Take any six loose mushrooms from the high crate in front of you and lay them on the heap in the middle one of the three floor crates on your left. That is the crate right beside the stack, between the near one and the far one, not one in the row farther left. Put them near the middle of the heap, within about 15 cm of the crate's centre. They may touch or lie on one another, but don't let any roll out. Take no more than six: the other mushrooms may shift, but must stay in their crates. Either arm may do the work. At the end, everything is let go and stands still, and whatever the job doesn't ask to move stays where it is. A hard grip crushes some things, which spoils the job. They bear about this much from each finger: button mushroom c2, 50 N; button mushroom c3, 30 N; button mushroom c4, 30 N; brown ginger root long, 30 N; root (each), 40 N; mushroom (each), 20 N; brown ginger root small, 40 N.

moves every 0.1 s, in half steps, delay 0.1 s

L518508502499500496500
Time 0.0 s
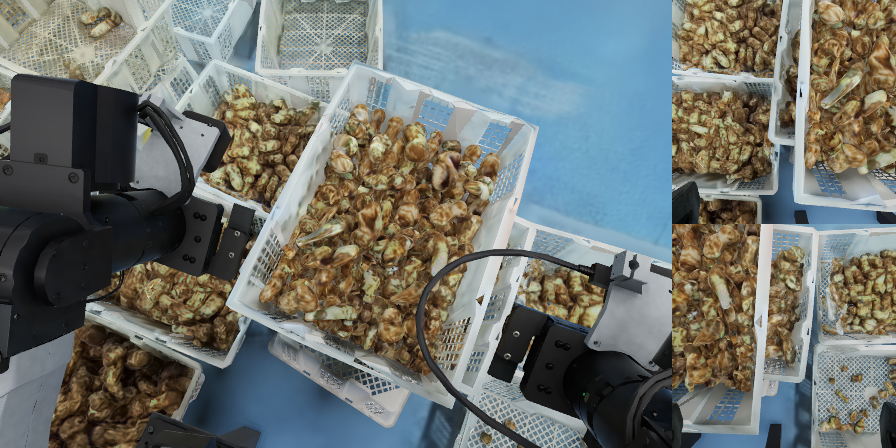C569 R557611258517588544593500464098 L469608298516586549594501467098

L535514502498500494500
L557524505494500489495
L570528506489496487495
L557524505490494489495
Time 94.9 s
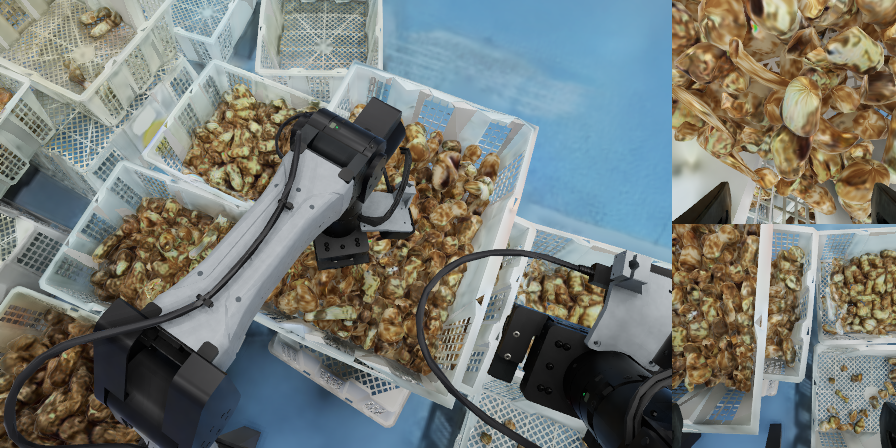C569 R557611258517588544593500464098 L506654298500600501517501401067

hold
L500518500
L498534501
L497548497
L497548497
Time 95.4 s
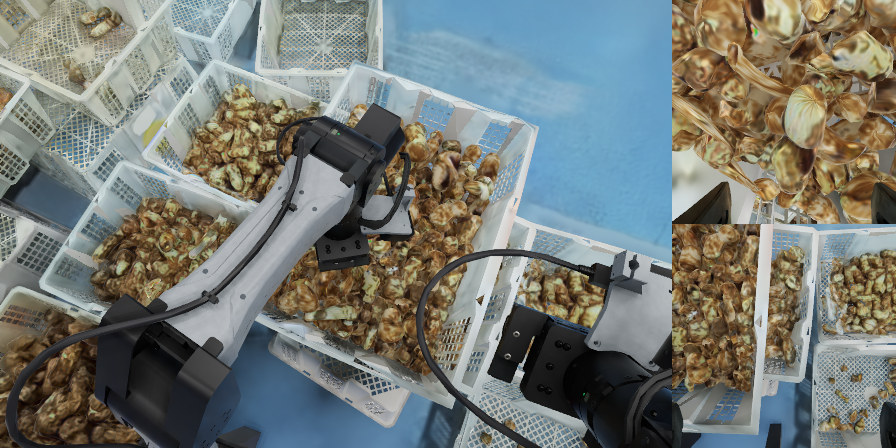C569 R557611258517588544593500464098 L506660298501600502517502401067

L495542498
L495534498
L497530499
L497524499
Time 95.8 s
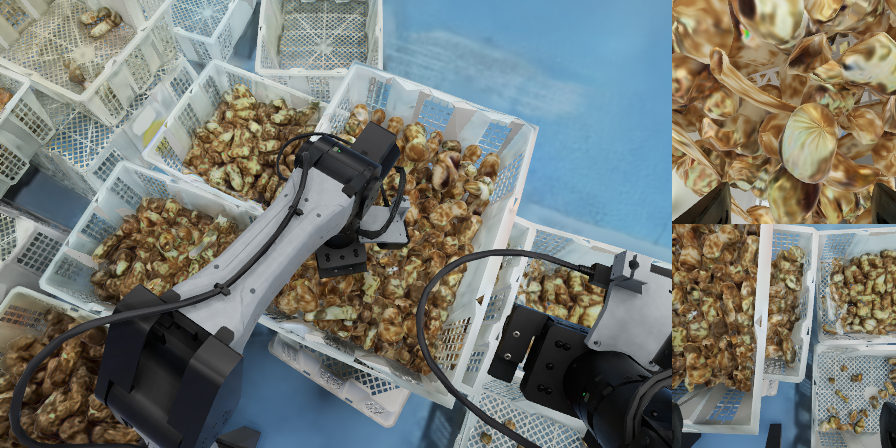C569 R557611258517588544593500464098 L506667298501600502517502401067

L497522499
L497518499
L497516499500500500495
L497516499500500500495
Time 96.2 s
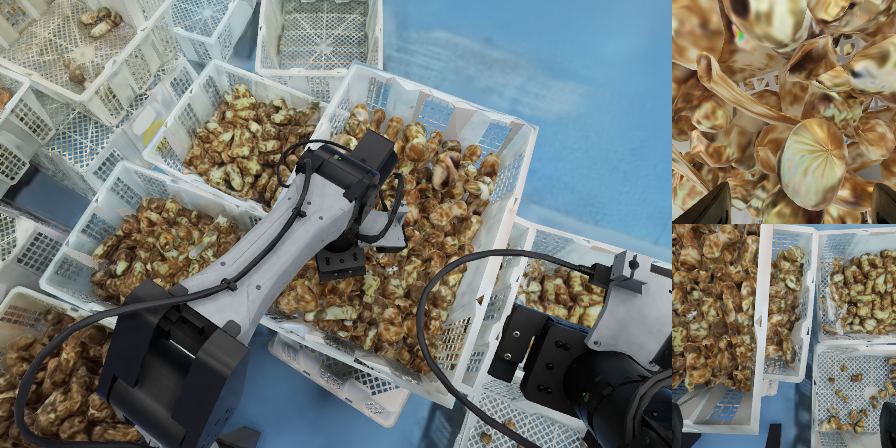C569 R557611258517588544593500464098 L506670298501600502517501401066

L498516501500500500495
L498510501500500500495
L497506499498500501495
L498502501498500501495
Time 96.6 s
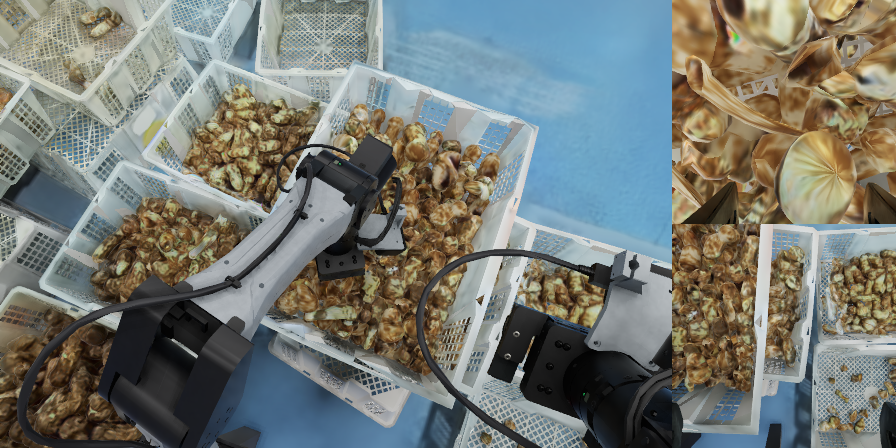C569 R557611258517588544593500464098 L506672298501600502517501401059

L498500501500500500495
L498498501500500500495
L498498501500500500495
L498498501500500500495
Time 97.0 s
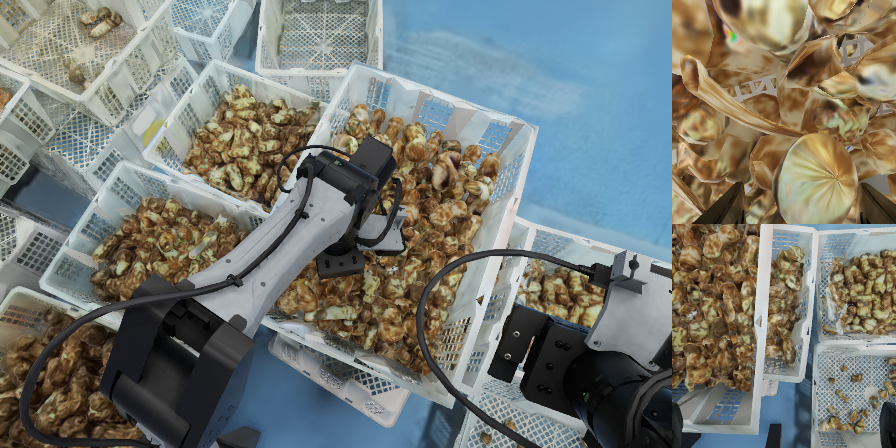C569 R557611258517588544593500464098 L506673298500600501517501401052

L498496501500500500495
L498498501500500500495
L498498501500500500495
L498498501500500500495
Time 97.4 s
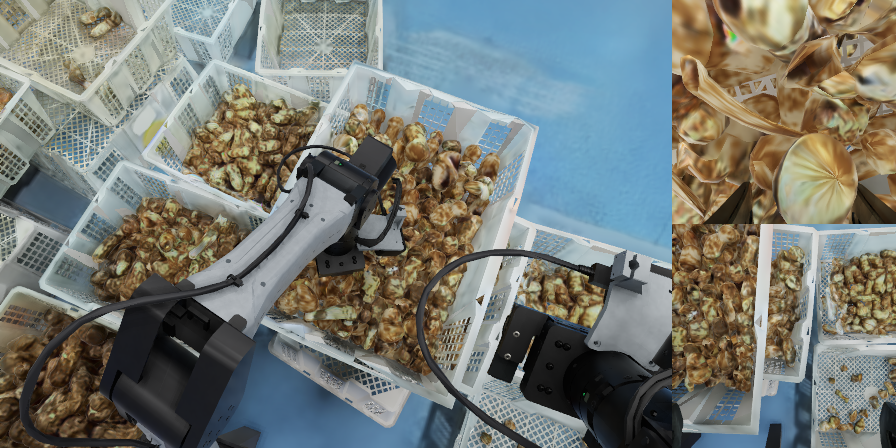C569 R557611258517588544593500464098 L506673298500600501517501401045

L498498501500500500495
L501498502500500500495
L501498502502500499495
L501498502502500499495
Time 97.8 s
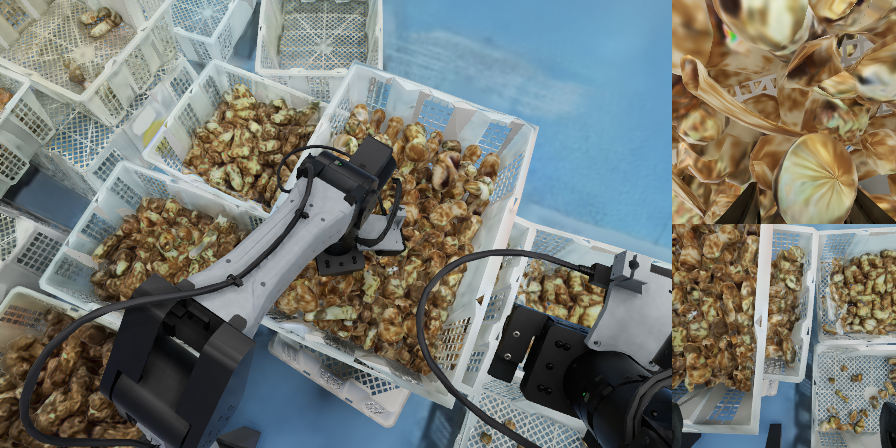C569 R557611258517588544593500464098 L506673298500600501517501401038

L500498500500500500495
L500498500500500500495
L500498500500500500495
L501498502502500499495
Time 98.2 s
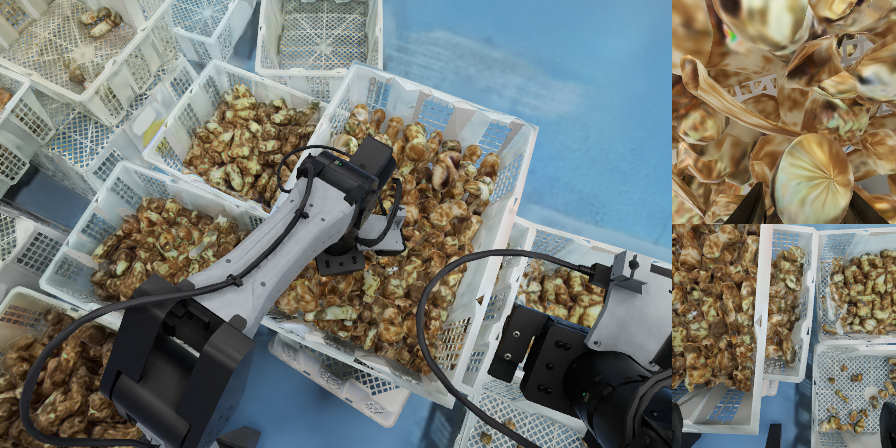C569 R557611258517588544593500464098 L506673298500600501517501401034

L501498502502500499495
L500498500500500500508
L500480500
L500462500
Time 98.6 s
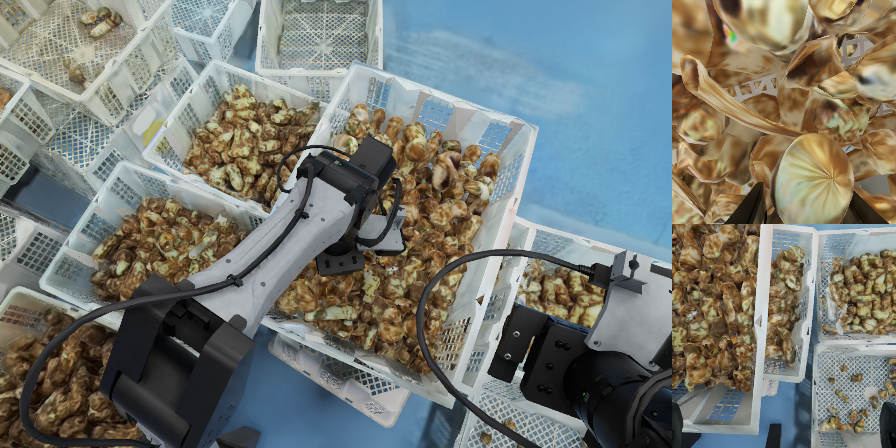C569 R557611258517588544593500464098 L505673297500600501517501401034

L500430506
L504404518509500495500
L481390530514498493500
L455384535516496490500
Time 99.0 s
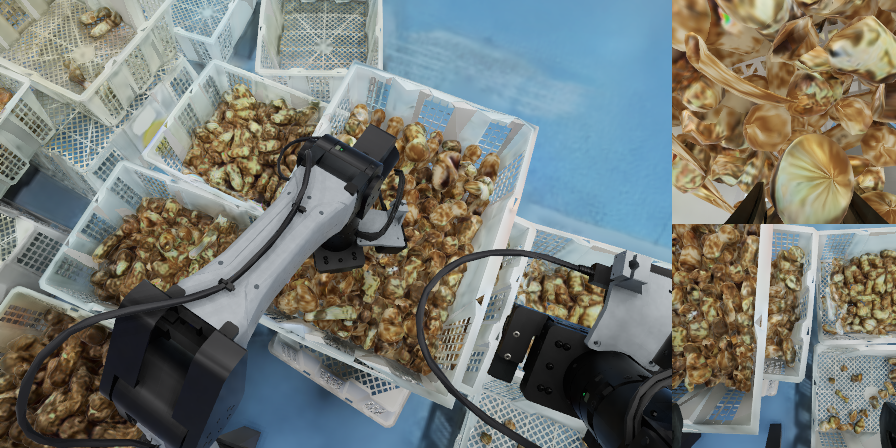C569 R557611258517588544593500464098 L504663296498600497517498402034

L432400542517492489500
L425420544518490491500
L426440537515490495500
L423456534511488496500
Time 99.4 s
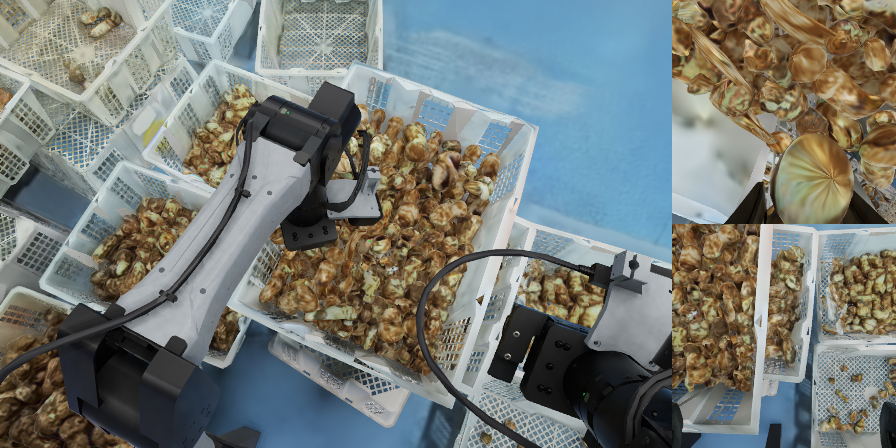C569 R557611258517588544593500464098 L493652303500600501525501403034

L421462535511486496500
L417462536511486496500
L419470536512486498500
L419480536510486498500
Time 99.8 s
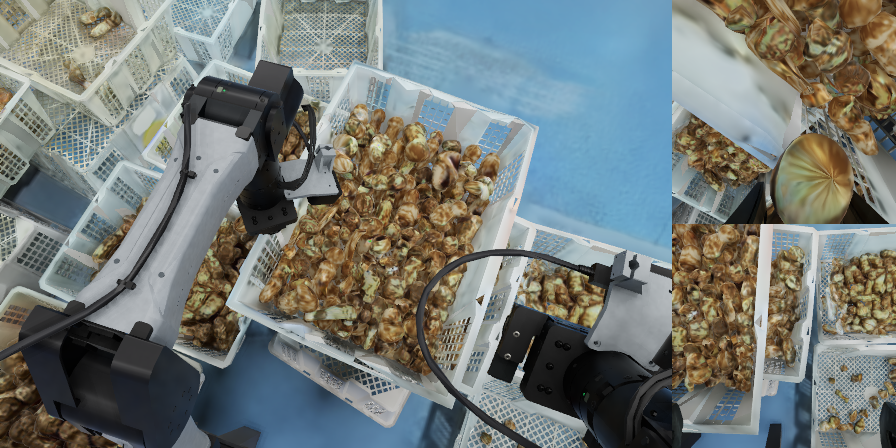C569 R557611258517588544593500464098 L479651308501600502535502406034

L421488533508486499500
L425504534506486500500
L428520535504486499500
L430536536502486499500
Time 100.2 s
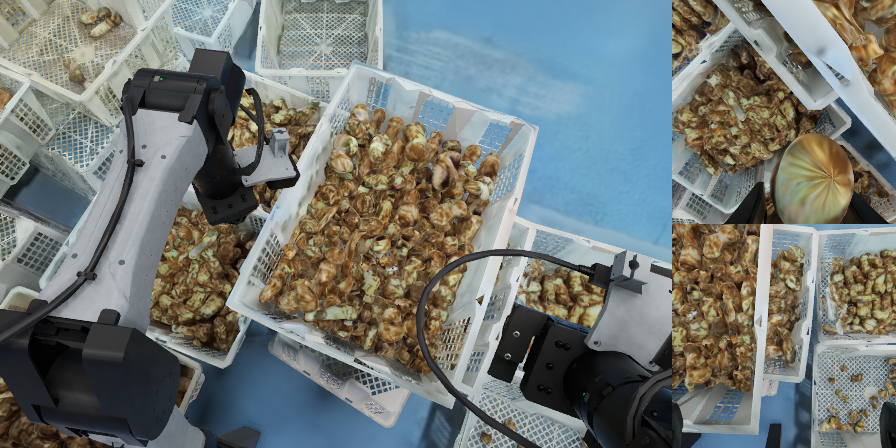C569 R557611258517588544593500464098 L466651313500600504545504411034

L432554529496486499500
L436564523494484500500
L438570516492484501500
L440574516492484501500
